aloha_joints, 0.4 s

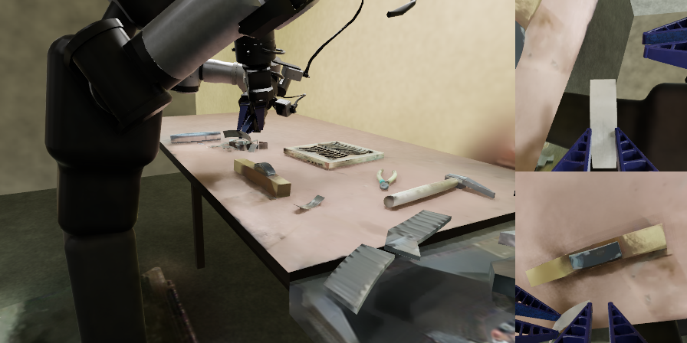R joints 52 -146 -96 -120 -116 71 7, 327 -78 171, 27 19 -94, -33 -90 -28, 16. L joints 86 176 102 -56 158 98 105, 312 0 140, -63 -64 -45, -37 -26 89, 22. Camera -108 -840 328, 47 83 -30, 87 -49 0
[1.502, 3.070, 1.779, -0.977, 2.762, 1.711, 1.828, 0.21, 0.904, -2.544, -1.674, -2.092, -2.020, 1.242, 0.128, 0.15]

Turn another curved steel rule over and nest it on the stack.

[1.366, 3.068, 1.673, -1.047, 2.709, 1.634, 1.929, 0.00, 0.965, -2.397, -1.627, -2.227, -1.853, 1.192, -0.011, 0.15]
